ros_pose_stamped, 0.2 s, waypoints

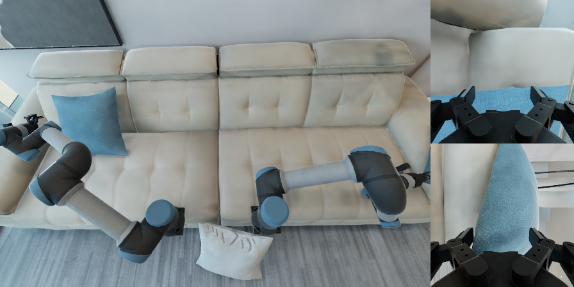R 180 -1100 559, 18 -98 -11, 2 -11 99, 85. L 527 1046 614, 76 7 -64, 64 2 77, 85. Camera -186 -12 1516, 53 2 -85, -1 -100 -3
right_pose: {position: {x: 0.1802, y: -1.1003, z: 0.5595}, orientation: {x: 0.741, y: 0.069, z: 0.062, w: 0.665}}
right_gripper: {position: 0.0850}
left_pose: {position: {x: 0.5268, y: 1.0456, z: 0.6144}, orientation: {x: 0.621, y: 0.659, z: 0.319, w: 0.279}}
left_gripper: {position: 0.0849}

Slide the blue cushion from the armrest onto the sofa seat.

right_pose: {position: {x: 0.1798, y: -1.1027, z: 0.5594}, orientation: {x: 0.741, y: 0.067, z: 0.061, w: 0.665}}
left_pose: {position: {x: 0.5698, y: 1.0581, z: 0.5671}, orientation: {x: 0.624, y: 0.661, z: 0.315, w: 0.274}}
